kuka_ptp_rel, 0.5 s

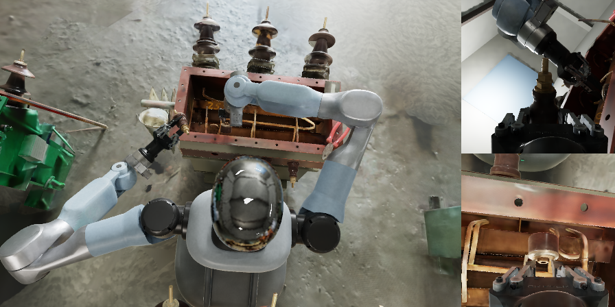R joints -133 -72 105 97 4 17 -67, 425 67 643, 7 14 -99, -9 99 14, 24. L joints 152 -21 -82 -127 8 -33 -28, 367 224 755, 75 -65 7, -30 -44 -84, 41. Camera -42 33 1701, 30 1 -95, 7 -100 2

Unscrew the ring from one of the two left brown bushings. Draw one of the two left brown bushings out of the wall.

R: PTP_REL {A1 0.23, A2 1.78, A3 0.56, A4 2.03, A5 -4.93, A6 3.06, A7 3.24}
R: GRIP(0.0)
L: PTP_REL {A1 -1.99, A2 1.30, A3 -3.12, A4 2.14, A5 -11.73, A6 -0.85, A7 9.54}
L: GRIP(0.0)
